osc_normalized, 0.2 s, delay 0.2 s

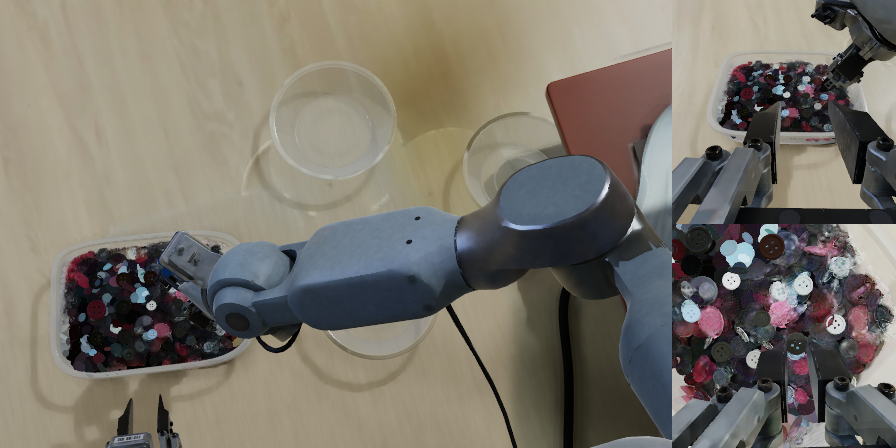R 436 164 57, 26 24 -94, 66 -75 -1, 13. L 291 243 231, 81 -13 -57, -15 -99 1, 31. Camera 110 79 1428, 26 -8 -96, -29 -96 0

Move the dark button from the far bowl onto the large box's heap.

[0.000, 0.002, 0.002, 0.000, 0.000, 0.000, 0.88, 0.000, 0.000, 0.000, 0.000, 0.000, 0.000, 0.41]
